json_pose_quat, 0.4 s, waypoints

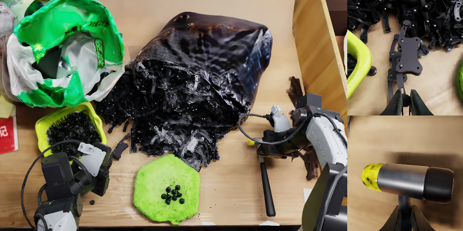R 326 -246 44, 6 38 -92, -2 -92 -38, 11. L 292 200 64, 65 -39 -65, -46 -88 6, 10. Camera 42 30 890, 43 -2 -90, -2 -100 1
{"right": {"position": [0.326, -0.246, 0.044], "rotation": [0.194, -0.981, 0.015, -0.028], "gripper": 0.011}, "left": {"position": [0.292, 0.200, 0.064], "rotation": [0.127, 0.885, -0.204, 0.398], "gripper": 0.010}}

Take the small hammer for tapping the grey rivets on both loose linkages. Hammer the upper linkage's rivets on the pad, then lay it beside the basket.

{"right": {"position": [0.323, -0.185, 0.114], "rotation": [0.018, -0.958, -0.244, -0.152], "gripper": 0.000}, "left": {"position": [0.286, 0.136, 0.101], "rotation": [0.217, 0.783, -0.473, 0.341], "gripper": 0.000}}
